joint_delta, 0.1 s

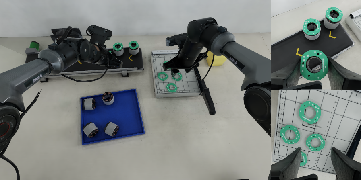R joints 15 127 -103 2 66 -2, 446 -179 45, 4 2 -100, 27 -96 0, 53. L joints -21 121 -88 -9 27 15, 498 99 73, 50 -26 -83, -47 -88 0, 43. Camera 89 9 589, 46 -2 -89, -4 -100 0

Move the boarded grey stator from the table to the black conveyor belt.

R500500500500500500501 L532546425491536516494
